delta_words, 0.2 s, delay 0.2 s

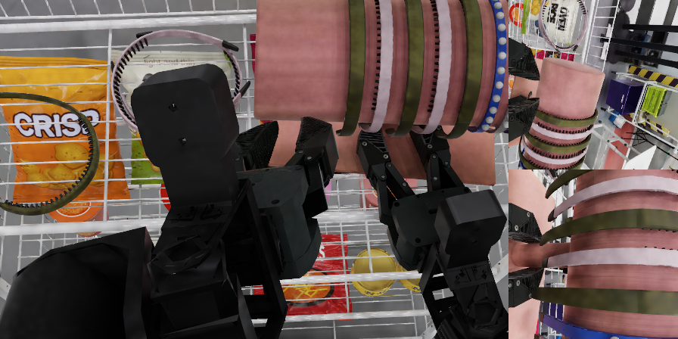R 145 740 362, -20 18 96, 98 0 21, 26. L 29 570 265, 21 61 76, 94 -33 0, 24. Camera 772, 0 93 37, 100 0 0

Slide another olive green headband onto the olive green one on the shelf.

R tipaway 0 close 26 L right 28 up 9 away 1 tipaway 3 cw 4 tipleft 7 open 1
